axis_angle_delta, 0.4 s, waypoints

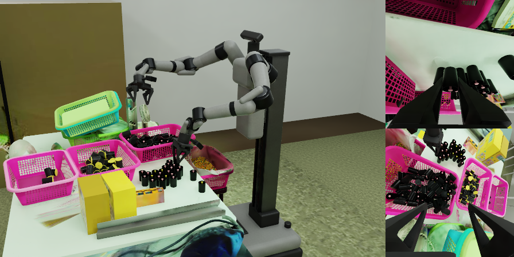R 566 -71 274, 9 58 -81, 85 38 37, 83. L 464 195 52, 34 4 -94, -17 99 -2, 29. Camera 954 1765 807, -32 -88 -34, -94 34 0

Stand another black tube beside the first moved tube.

right gripper: 8.4
left position: -0.3 1.1 5.6; rotation: 0.97 0.05 -0.24 0.6; gripper: 2.5
